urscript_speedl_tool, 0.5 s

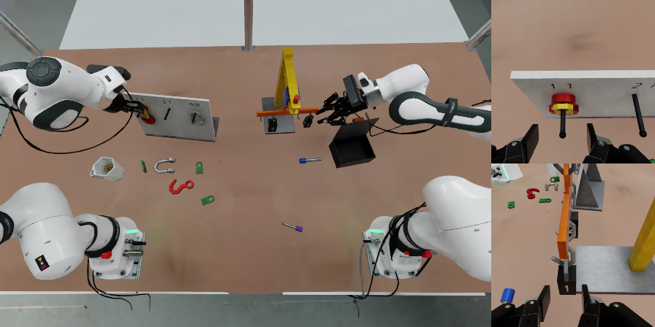R 293 793 503, -79 61 -7, -8 1 100, 41. L -421 708 483, 7 93 35, 99 -2 -12, 58. Camera 935, -1 93 36, 100 1 0

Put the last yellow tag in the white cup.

speedl(in_tool([0.000, 0.000, 0.000, 0.00, 0.00, 0.00]), a=5) # right
rq_move(137) # right
speedl(in_tool([0.000, 0.000, 0.032, 0.01, 0.02, 0.00]), a=5) # left
rq_move(86) # left
